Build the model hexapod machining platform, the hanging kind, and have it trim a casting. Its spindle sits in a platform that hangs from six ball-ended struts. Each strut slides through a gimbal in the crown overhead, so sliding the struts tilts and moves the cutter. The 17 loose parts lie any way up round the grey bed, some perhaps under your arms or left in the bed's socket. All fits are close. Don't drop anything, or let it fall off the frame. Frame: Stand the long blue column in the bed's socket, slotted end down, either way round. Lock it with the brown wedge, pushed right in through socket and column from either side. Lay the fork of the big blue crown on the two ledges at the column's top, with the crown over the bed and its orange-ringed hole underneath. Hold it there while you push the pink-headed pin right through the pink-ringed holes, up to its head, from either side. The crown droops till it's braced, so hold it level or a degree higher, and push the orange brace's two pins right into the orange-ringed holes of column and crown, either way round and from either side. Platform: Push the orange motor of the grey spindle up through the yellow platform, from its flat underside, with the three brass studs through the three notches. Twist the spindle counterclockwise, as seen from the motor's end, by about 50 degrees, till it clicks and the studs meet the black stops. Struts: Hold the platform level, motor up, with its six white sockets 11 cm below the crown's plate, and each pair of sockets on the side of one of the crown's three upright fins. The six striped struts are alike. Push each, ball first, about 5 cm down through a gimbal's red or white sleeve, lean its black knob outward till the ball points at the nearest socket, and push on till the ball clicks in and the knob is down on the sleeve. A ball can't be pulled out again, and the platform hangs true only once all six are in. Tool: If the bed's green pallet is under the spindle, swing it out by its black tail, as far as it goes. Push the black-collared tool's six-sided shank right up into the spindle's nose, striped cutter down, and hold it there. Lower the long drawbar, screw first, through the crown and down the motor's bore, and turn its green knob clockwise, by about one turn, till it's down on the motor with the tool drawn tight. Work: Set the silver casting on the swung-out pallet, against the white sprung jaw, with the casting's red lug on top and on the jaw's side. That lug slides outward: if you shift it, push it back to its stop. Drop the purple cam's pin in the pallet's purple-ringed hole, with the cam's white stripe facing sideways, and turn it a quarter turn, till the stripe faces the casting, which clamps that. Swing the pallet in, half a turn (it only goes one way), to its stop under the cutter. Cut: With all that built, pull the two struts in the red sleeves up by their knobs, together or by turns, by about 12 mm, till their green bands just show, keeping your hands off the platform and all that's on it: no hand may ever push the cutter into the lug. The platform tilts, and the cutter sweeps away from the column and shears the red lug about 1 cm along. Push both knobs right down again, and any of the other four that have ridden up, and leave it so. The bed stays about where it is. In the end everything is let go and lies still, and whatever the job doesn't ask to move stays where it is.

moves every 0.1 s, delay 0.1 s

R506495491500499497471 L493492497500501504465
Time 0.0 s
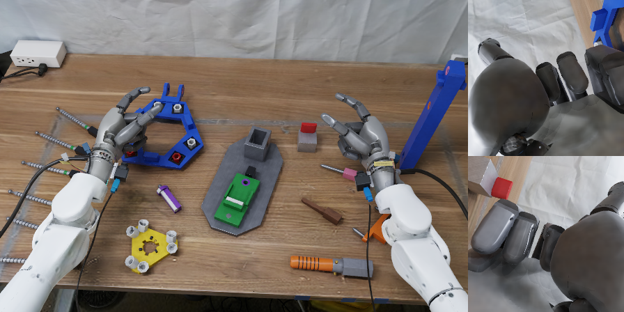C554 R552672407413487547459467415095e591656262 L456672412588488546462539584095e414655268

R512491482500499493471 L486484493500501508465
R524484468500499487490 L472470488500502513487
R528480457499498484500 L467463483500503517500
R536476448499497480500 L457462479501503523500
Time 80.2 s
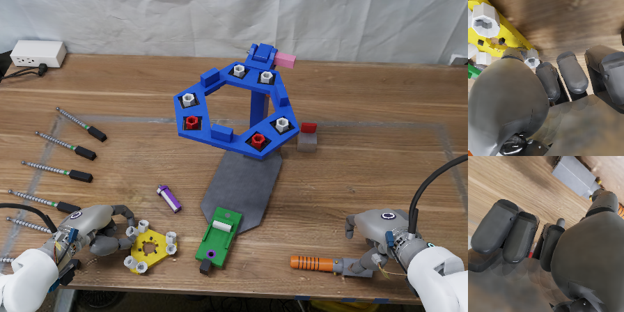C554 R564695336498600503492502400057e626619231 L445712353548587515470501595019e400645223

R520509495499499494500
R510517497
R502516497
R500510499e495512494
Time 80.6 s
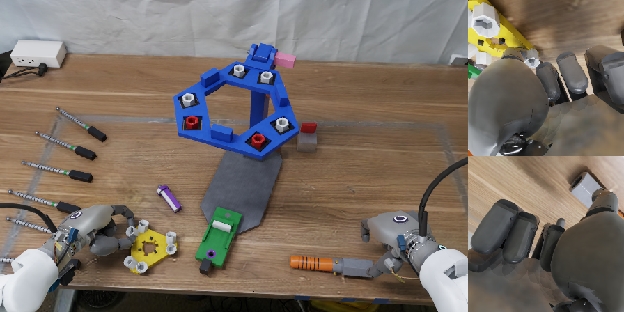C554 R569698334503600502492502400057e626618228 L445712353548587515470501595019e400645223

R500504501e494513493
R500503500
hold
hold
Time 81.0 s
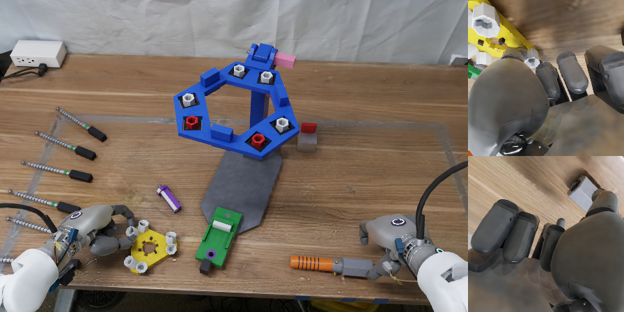C554 R569700335503600502493502400057e624622227 L445712353548587515470501595019e400645223

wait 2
R500509498499502498500
R500518496498505497500
R498522496498503498500
R498520499
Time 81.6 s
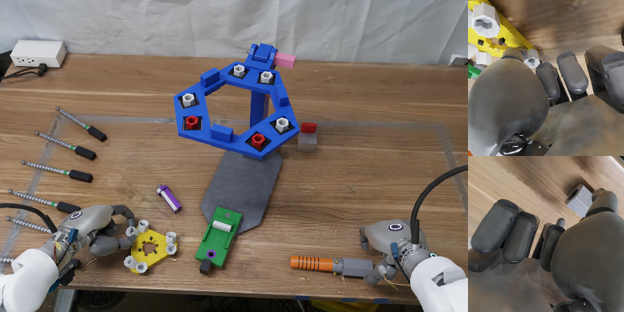C554 R570705333506600500489501401057e623624228 L445712353548587515470501595019e400645223

R500514501
R500509501e495509498
R500504501e496507498
R500502500
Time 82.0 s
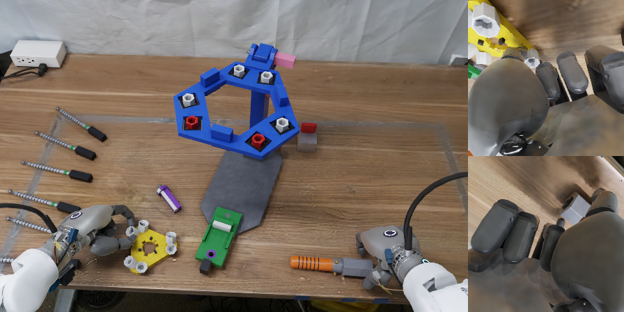C554 R569710333506600500489500401057e622627228 L445712353548587515470501595018e400645223

R500501500500501500460
R500500500500501500460
R500500500500500500467
R500500500500500500468
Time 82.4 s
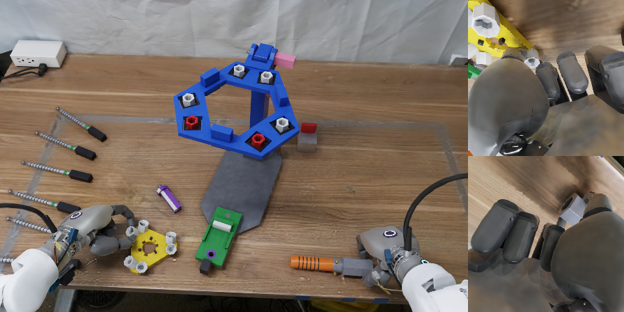C554 R569710334506600500488501401035e621628228 L445712353548587515470501595018e400645223

R500500500500500500468
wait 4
R500488500 L500490501
R500476500 L499480502
R485469501503500508490 L504462502502502498490
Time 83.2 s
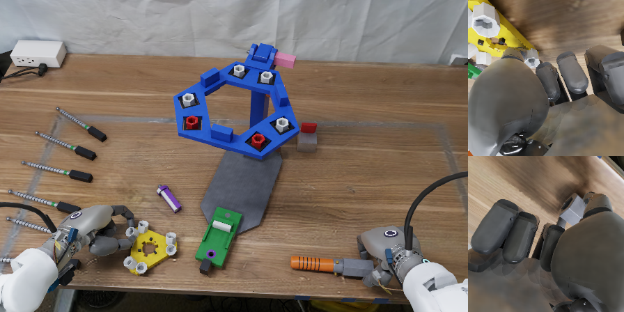C554 R569708333506600499488500401035e622627227 L445710352548587514470502595019e400644223

R470469499505500516490 L509452500503504496490
R456478494505500523490 L519446495504509493490
R451486493506501526490 L526444492505513490490
R449490492506501528490 L529444490505514489490
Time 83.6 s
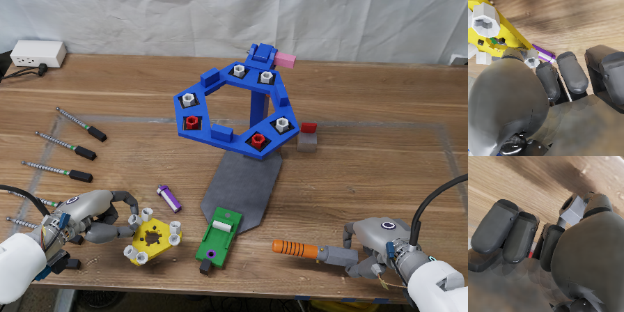C554 R556697333482598506488504401035e620628220 L451692350556582511479502598018e397641222

R449491492506501528490 L528445491505514490490
R448493491505501528490 L529445491505514490490
R446493491505501528490 L529444492506514489490
R446492492506501529490 L530444492506514489490
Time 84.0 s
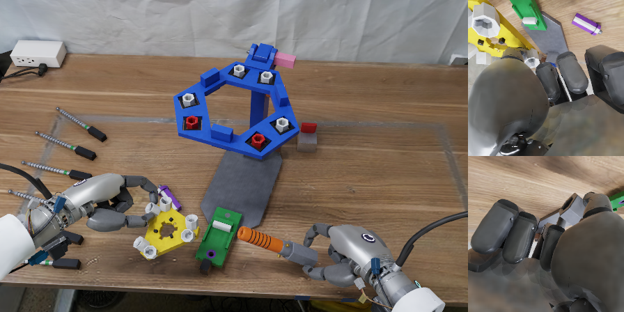C554 R535693331446583516485509402035e611635211 L464671345571571501499499600019e394639224

R445491494506501529490 L530445492505514489490
R453493495504501524490 L526452493505512491490
R460494496504500520490 L523461494505511492490
R471494498504500515490 L519477496503508494490
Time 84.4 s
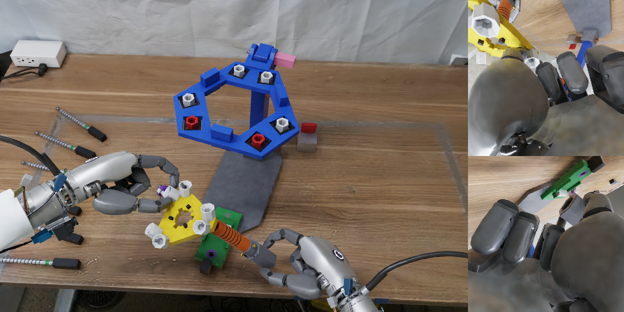C554 R515690328421557522480511403035e601643208 L475652340580560491517492598018e393640230

R477496499503500511490 L516489498502505496490
R485496500502500508490 L510498499501502498490
R490496500501500505490 L507502500
R495497501 L503502501
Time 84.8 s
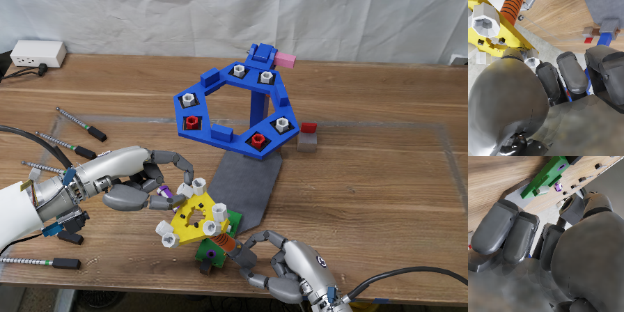C554 R507689328414545524479511403035e597648209 L480648339581557487522490597018e393641234

R496497501 L502500501
R498497501 L500498502
R499498501 L500498502
R499498501 L500498501
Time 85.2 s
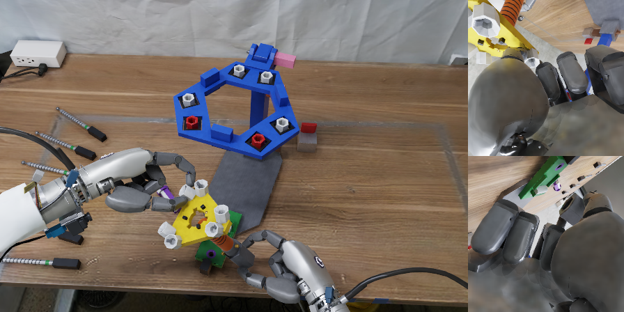C554 R507689328414544524479511403035e596648210 L481649339582556487522489597018e393641234

R499497501 L500498501
R499498500
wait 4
L500501499500499500490
L501502499501497500490
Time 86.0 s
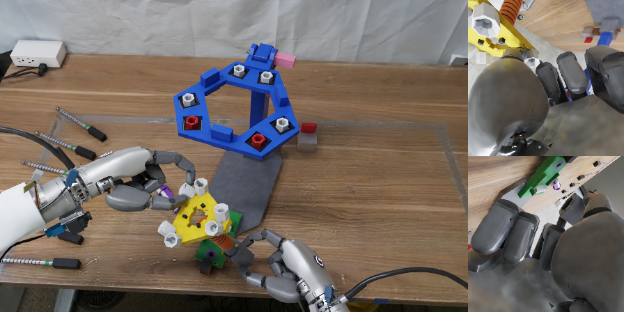C554 R506688328414544524479511403035e596648210 L481649339582556488522489597018e394642233

L501503498501497500490
L500503497500497499490
L499503498500497500490
L500502498
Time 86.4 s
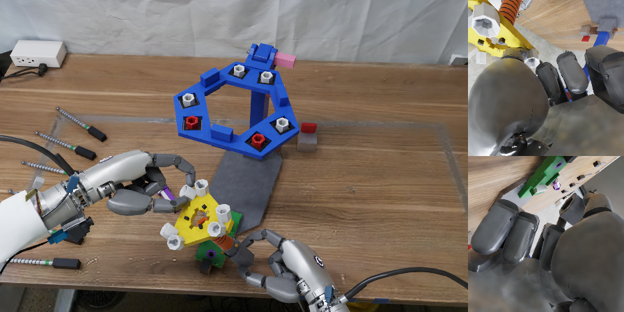C554 R506688328414544524479511403035e596648210 L481650339582556492518488598018e395642230

L500501498501498500490
hold
hold
hold
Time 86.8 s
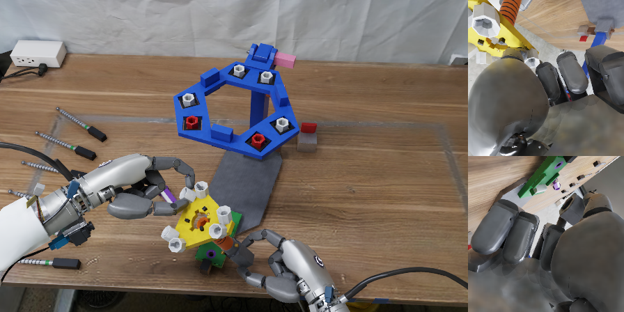C554 R506688328414544524479511403035e596648210 L481650339583556494516487598018e396642228

L501502500
L503506500
L504507500
L504507500
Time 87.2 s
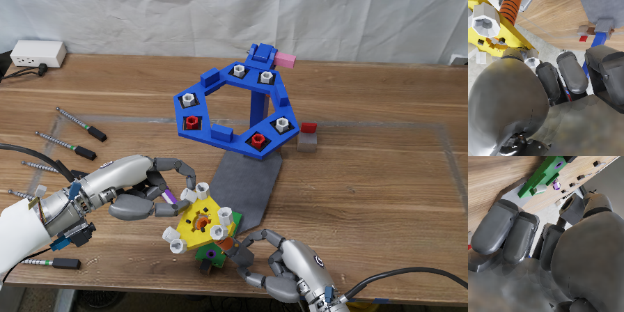C554 R506688328414544524479511403035e596648210 L481651338582556494516487598018e396642228

L503507500
L503508500
L504508500
L504507500
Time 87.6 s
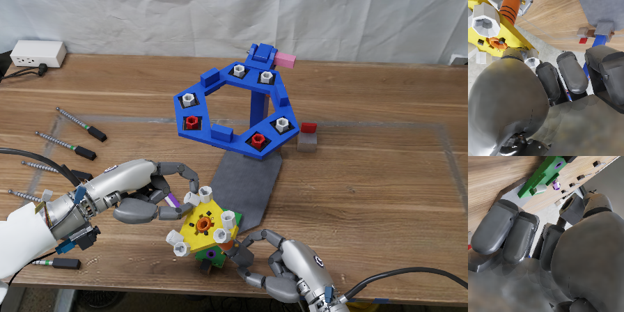C554 R506688328414544524479511403035e596648210 L482654338582556494516487598018e397643228

L504507500
L504507500
L504507501
L504507501
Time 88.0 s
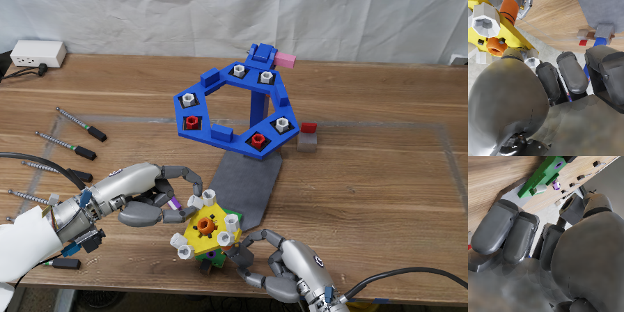C554 R506688328414544524479512403035e596648210 L484657339582556494516487598018e397644229

L504507500
L503507500
L503507500
L504507501
